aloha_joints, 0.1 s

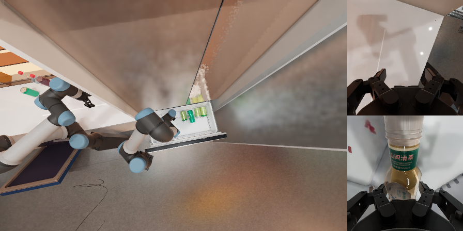R joints -206 -45 123 -140 -89 2, 380 -278 95, -41 22 -88, -47 -88 0, 66. L joints -205 -117 117 -89 -90 18, 326 250 571, -1 1 -100, -67 -74 0, 85. Camera 273 -430 1492, 18 6 -98, 35 -94 1
[-3.570, -2.035, 2.044, -1.562, -1.569, 0.312, 1.00, -3.591, -0.782, 2.148, -2.446, -1.551, 0.033, 0.77]

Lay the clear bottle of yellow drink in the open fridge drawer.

[-3.570, -2.035, 2.044, -1.562, -1.569, 0.312, 1.00, -3.592, -0.745, 2.138, -2.475, -1.551, 0.032, 0.31]
